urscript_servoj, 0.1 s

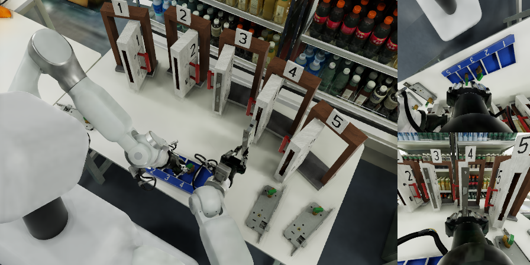R joints -48 40 -19 117 57 -8 52, 553 -205 118, 94 -2 -34, -2 -100 0, 20. L joints -38 -72 94 -117 41 0 52, 402 -49 69, 41 -21 -89, 47 88 1, 30. Camera -13 -343 1179, 44 25 -86, 50 -87 0
servoj([-0.8371, 0.6946, -0.3250, 2.0342, 0.9917, -0.1432, 0.9126]) # right
rq_move(198) # right
servoj([-0.6654, -1.2610, 1.6473, -2.0449, 0.7114, -0.0046, 0.9125]) # left
rq_move(170) # left

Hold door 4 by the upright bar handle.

rq_move(255) # right
servoj([-0.7388, -1.1883, 1.6255, -2.1499, 0.7314, 0.0083, 0.9265]) # left
rq_move(169) # left
